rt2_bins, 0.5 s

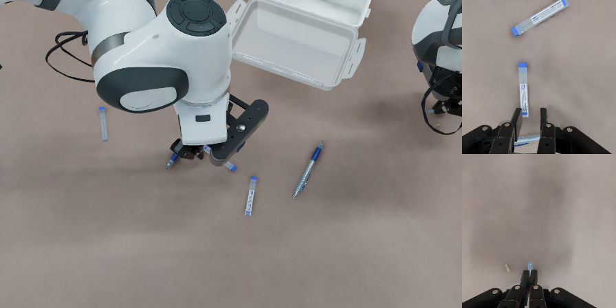R 477 -423 18, 0 0 -100, 98 18 0, 5. L 381 40 29, 0 2 -100, -77 63 2, 26. Camera 0 -3 799, 43 -1 -90, 0 -100 1

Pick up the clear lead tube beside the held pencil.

0 128 128 128 128 128 128 255 128 129 125 128 128 128 179
